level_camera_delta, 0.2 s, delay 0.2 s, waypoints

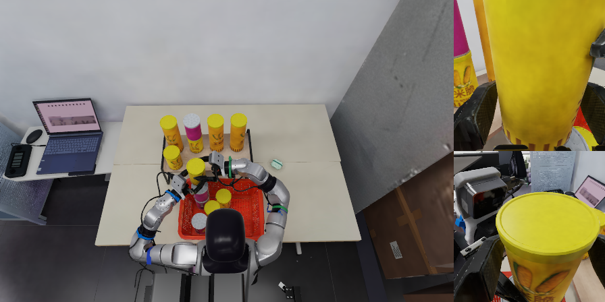R -105 854 419, -98 21 4, 4 1 100, 66. L -107 902 422, 67 2 74, 74 0 -67, 67. Camera 1174, 1 86 51, 100 -1 0

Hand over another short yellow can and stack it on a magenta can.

R500500500501499500487 L500499500500500500489
